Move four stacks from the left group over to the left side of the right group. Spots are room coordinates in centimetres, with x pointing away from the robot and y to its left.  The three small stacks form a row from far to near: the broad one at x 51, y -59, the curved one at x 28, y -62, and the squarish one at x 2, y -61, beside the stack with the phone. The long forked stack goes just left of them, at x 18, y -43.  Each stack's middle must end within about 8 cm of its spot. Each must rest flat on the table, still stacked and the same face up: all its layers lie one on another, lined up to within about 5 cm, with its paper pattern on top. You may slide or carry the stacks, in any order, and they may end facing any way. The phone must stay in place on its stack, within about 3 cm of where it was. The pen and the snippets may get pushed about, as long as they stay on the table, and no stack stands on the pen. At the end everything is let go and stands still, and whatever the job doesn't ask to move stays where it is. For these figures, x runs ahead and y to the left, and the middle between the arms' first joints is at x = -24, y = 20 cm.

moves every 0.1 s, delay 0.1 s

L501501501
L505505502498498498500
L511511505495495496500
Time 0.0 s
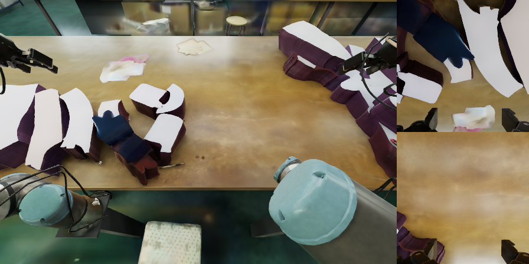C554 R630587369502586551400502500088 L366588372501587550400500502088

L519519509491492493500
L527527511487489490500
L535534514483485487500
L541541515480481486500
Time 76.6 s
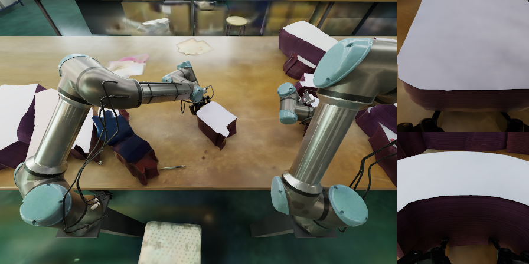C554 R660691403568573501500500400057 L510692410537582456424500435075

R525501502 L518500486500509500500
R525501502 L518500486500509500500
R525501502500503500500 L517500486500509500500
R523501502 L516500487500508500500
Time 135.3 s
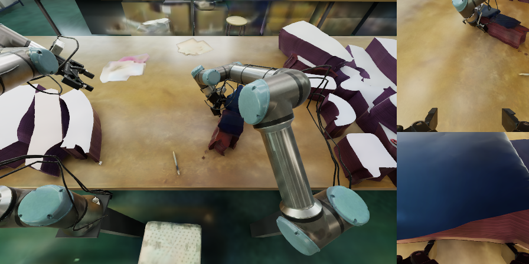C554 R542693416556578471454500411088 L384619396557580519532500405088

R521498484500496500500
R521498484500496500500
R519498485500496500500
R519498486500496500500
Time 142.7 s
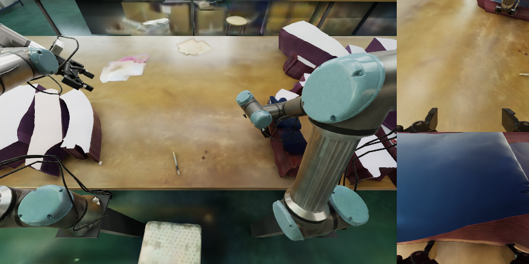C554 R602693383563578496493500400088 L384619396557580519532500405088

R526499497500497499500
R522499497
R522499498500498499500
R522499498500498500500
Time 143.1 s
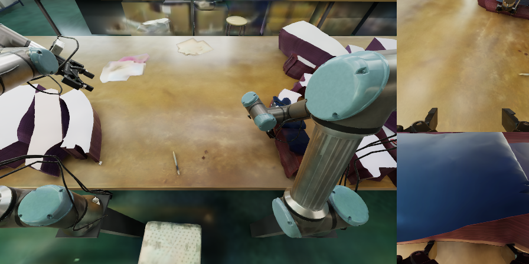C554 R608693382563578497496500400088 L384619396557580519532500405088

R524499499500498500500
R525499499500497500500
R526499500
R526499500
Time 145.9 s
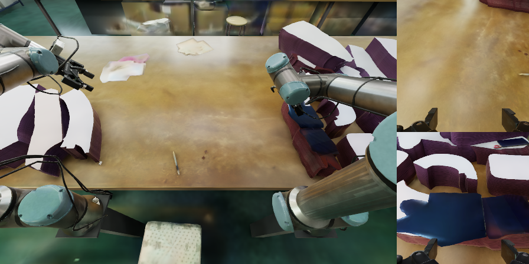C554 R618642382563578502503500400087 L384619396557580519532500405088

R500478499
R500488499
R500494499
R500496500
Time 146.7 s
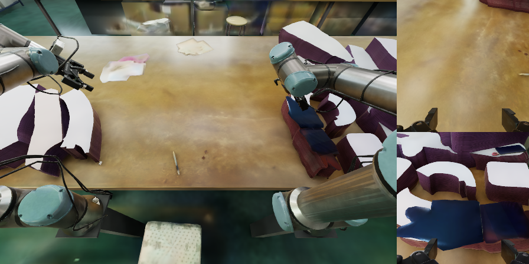C554 R618636382563578502503500400087 L384619396557580519532500405088

hold
hold
hold
hold
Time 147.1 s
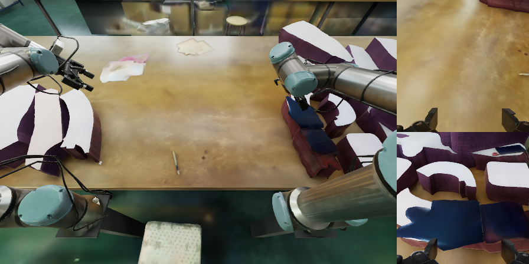C554 R618636382563578502503500400087 L384619396557580519532500405088

hold
hold
hold
hold
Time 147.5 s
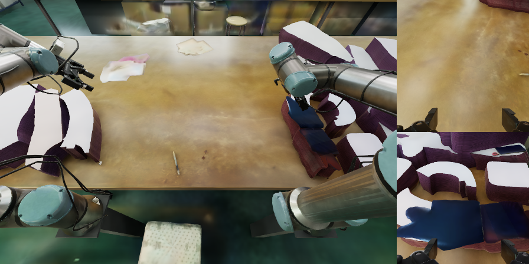C554 R618636382563578502503500400087 L384619396557580519532500405088

hold
hold
hold
hold
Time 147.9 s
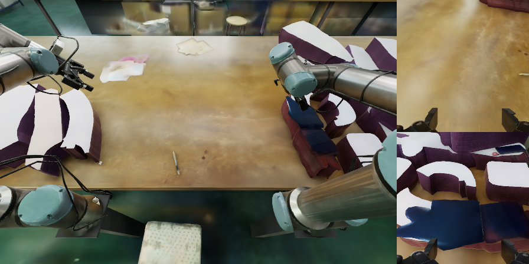C554 R618636382563578502503500400087 L384619396557580519532500405088

done
